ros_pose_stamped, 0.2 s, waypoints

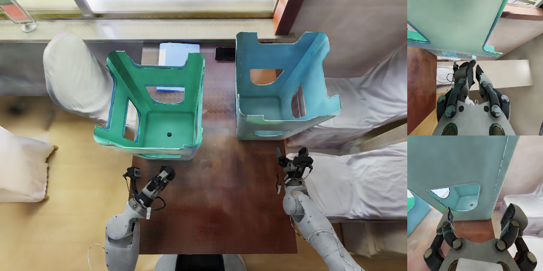R 577 -390 213, 100 1 -1, 1 -99 -13, 113. L 451 109 365, 77 -63 11, -5 12 99, 0. Camera 303 -13 1205, 31 0 -95, 0 -100 0
right_pose: {position: {x: 0.5768, y: -0.3896, z: 0.2130}, orientation: {x: -0.710, y: 0.042, z: -0.701, w: 0.052}}
right_gripper: {position: 0.1130}
left_pose: {position: {x: 0.4505, y: 0.1090, z: 0.3650}, orientation: {x: 0.591, y: 0.306, z: 0.299, w: 0.683}}
left_gripper: {position: 0.0000}

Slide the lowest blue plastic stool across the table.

right_pose: {position: {x: 0.5989, y: -0.4106, z: 0.1969}, orientation: {x: -0.711, y: 0.041, z: -0.699, w: 0.063}}
right_gripper: {position: 0.1177}
left_pose: {position: {x: 0.4521, y: 0.0708, z: 0.3602}, orientation: {x: 0.595, y: 0.292, z: 0.289, w: 0.691}}
